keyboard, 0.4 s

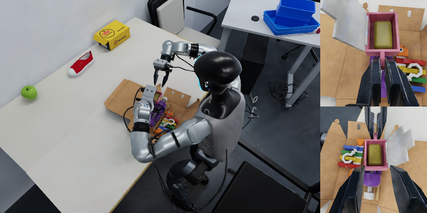R -3 765 690, -25 66 -71, -93 2 35, 32. L -30 812 613, 26 68 68, 94 -1 -34, 5. Camera 958, 0 81 59, 100 0 0

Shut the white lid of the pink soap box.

R> x1 L> x5
